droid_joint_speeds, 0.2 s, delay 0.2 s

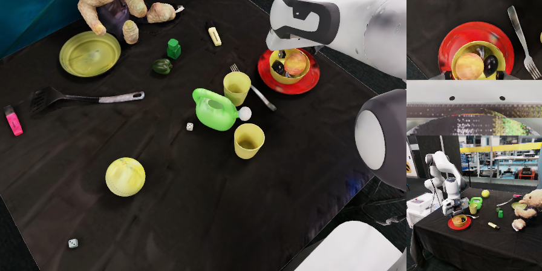R joints -18 23 -18 -104 12 127 34, 534 -355 98, 1 2 -100, 49 87 2, 79. Camera 244 245 761, 35 -30 -89, -64 -77 1

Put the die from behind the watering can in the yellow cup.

[0.18, -0.19, 0.02, -0.12, -0.10, -0.13, 0.26, 0.00]
